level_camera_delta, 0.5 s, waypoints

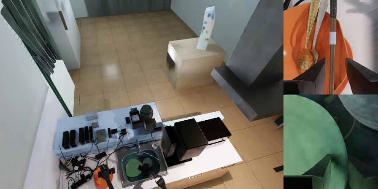R 1 2207 585, -45 80 40, 80 56 -21, 14. L -401 1911 476, -12 92 36, 96 2 26, 24. Camera 2064, 0 75 66, 100 0 0

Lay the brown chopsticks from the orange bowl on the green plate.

R502440497509499530486 L496526506497503499501
